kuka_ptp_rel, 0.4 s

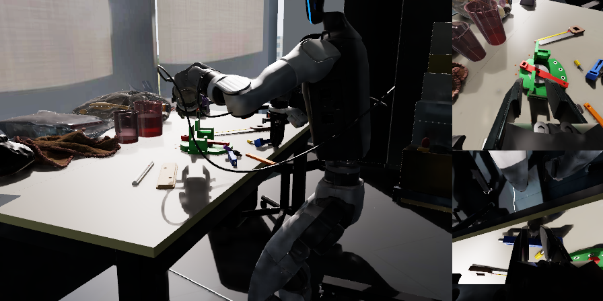R joints -68 -56 89 -45 -31 23 78, 170 -86 13, 8 -2 -100, 26 97 0, 17. L joints -49 56 -28 0 -42 42 -44, 354 92 106, 39 -72 -57, -87 -49 1, 32. Camera -254 1065 312, 44 -86 -26, -89 -46 0

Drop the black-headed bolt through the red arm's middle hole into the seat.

R: PTP_REL {A1 0.68, A2 0.41, A3 0.36, A4 -3.86, A5 -1.63, A6 4.18, A7 1.99}
R: GRIP(0.0)
L: PTP_REL {A1 0.81, A2 -0.67, A3 -3.66, A4 6.43, A5 5.34, A6 -11.20, A7 -9.40}
L: GRIP(63.4)
